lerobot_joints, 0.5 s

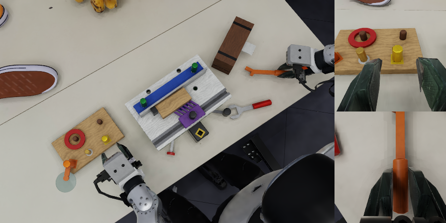R joints 6 -67 -18 10 17 16 75, 213 -323 26, 36 44 -82, 76 -65 -1, 16. L joints -1 29 5 -42 -44 52 26, 309 192 67, 92 2 -38, 1 -100 -1, 38. Camera 164 128 771, 20 -15 -97, -59 -81 1
{"right_j1.pos": 5.9, "right_j2.pos": -66.9, "right_j3.pos": -17.7, "right_j4.pos": 9.8, "right_j5.pos": 16.5, "right_j6.pos": 16.1, "right_j7.pos": 74.7, "right_grip.pos": 19, "left_j1.pos": -0.9, "left_j2.pos": 29.1, "left_j3.pos": 5.2, "left_j4.pos": -42.3, "left_j5.pos": -44.1, "left_j6.pos": 51.8, "left_j7.pos": 26.3, "left_grip.pos": 47}

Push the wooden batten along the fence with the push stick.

{"right_j1.pos": 4.6, "right_j2.pos": -67.9, "right_j3.pos": -13.0, "right_j4.pos": 14.8, "right_j5.pos": 18.8, "right_j6.pos": 12.6, "right_j7.pos": 72.4, "right_grip.pos": 0, "left_j1.pos": -0.9, "left_j2.pos": 29.7, "left_j3.pos": 5.0, "left_j4.pos": -42.1, "left_j5.pos": -45.0, "left_j6.pos": 51.3, "left_j7.pos": 26.8, "left_grip.pos": 47}
